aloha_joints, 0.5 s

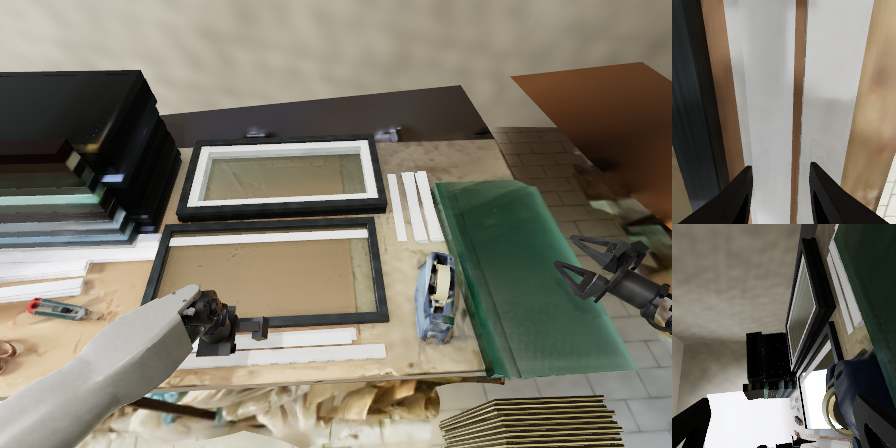R joints 20 -72 12 94 -139 -28 27, 513 -423 221, 74 65 -15, -11 -10 -99, 86. L joints 3 56 -38 -107 -32 37 70, 385 300 36, 0 -1 -100, -100 -5 0, 34. Torso joints -75. Base. Head 0 54. Camera 159 60 808, 59 -1 -81, 0 -100 1
[0.060, 0.972, -0.658, -1.870, -0.560, 0.653, 1.215, 0.38, 0.358, -1.249, 0.207, 1.636, -2.421, -0.486, 0.472, 0.96, -0.075, 0.000, 0.000, 0.000, 0.000, 0.942]

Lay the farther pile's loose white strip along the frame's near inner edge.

[0.061, 0.959, -0.665, -1.846, -0.566, 0.639, 1.209, 0.38, 0.358, -1.249, 0.207, 1.636, -2.421, -0.486, 0.472, 0.96, -0.075, 0.000, 0.000, -0.001, 0.000, 0.942]
